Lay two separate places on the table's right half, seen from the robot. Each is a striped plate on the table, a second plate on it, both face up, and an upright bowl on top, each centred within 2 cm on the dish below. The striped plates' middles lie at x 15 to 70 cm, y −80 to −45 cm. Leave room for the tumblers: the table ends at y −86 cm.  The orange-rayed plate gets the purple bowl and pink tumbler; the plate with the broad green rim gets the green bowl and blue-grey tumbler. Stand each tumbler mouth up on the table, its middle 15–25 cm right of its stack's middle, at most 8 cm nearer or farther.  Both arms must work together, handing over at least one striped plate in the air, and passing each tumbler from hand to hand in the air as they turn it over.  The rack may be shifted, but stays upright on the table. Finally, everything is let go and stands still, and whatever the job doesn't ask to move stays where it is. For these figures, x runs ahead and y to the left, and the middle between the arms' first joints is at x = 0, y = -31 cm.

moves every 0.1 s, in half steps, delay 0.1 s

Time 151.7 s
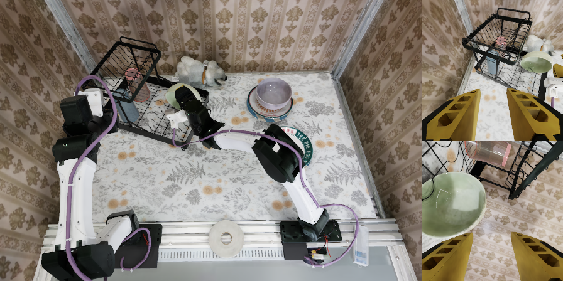C560 R470687410466513593464407500058 L413663369486558580599501516040

R489556486488506497500
R495554487487506499500
R497554488487506499500
R497556488487506499500
R499556488487508499500
R499556488487508499500
R497556488487506499500
R499556488487506499500
R497556488487506499500
R499556488487508499500
R499556488487508499500
R499556488487508499500
R499556488487508499500
R500500500500500500500
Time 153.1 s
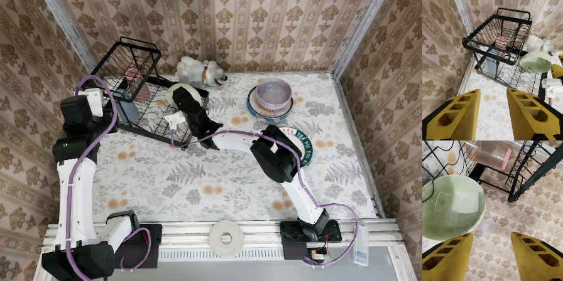C560 R468687410465513593462408499058 L413663369486558580599501516040

hold
hold
R501512494494502504500
R503518495494504504500
R502514496494504504500
